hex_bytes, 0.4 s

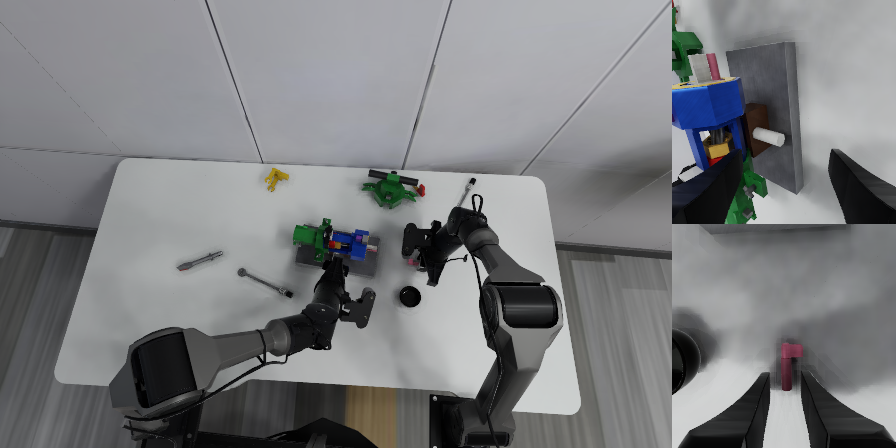R 210 941 281, -22 97 -9, 18 13 98, 23. L -9 873 223, 11 80 58, -24 59 -77, 70. Camera 958, -1 92 38, 100 1 0

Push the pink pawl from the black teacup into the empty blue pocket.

7FB808811800800800C268008008008008008004B3
